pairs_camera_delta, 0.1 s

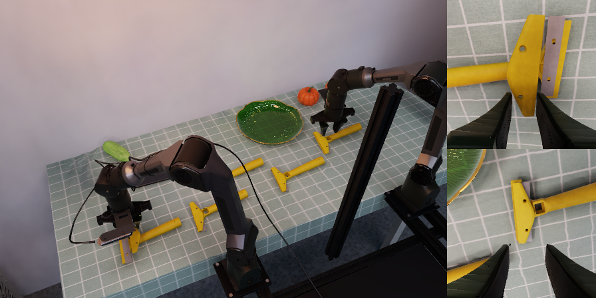R 357 -65 1354, 6 62 78, 97 -21 9, 36. L -259 215 1127, 6 62 78, -95 28 -14, 24. Camera 1016, 0 -70 -71

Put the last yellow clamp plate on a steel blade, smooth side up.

R: position x=+0 y=+0 z=+0 | L: position x=-19 y=+11 z=+5 rotation rx=-0.4 ry=-0.3 rz=+0.3 grip=-5
